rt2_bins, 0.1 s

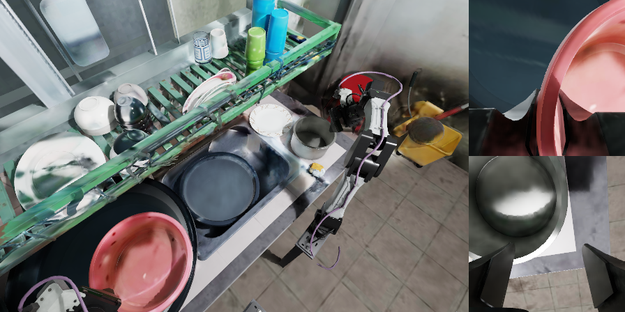R 200 -613 160, 54 -13 -83, -26 -97 -2, 80. L 322 392 285, 75 -9 -66, 10 -97 24, 19. Camera 72 188 966, 37 -39 -84, -73 -68 0

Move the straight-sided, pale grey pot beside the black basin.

0 130 125 127 128 130 124 20 128 128 128 128 128 128 255
